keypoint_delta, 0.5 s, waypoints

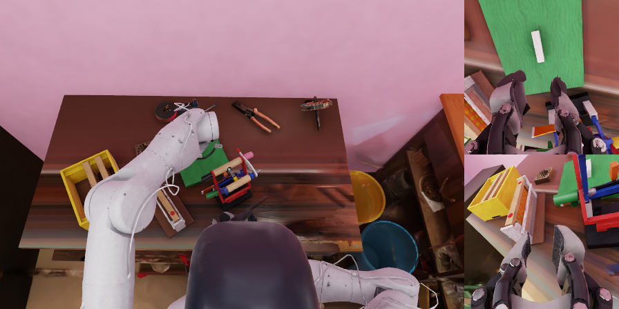R -31 985 262, -67 17 72, 71 41 57, 28. L -104 973 525, -10 94 32, 97 3 23, 29. Camera 1111, 1 90 45, 100 -1 0

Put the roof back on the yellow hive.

R500500500496498497503501502 L494591527486498507499501494
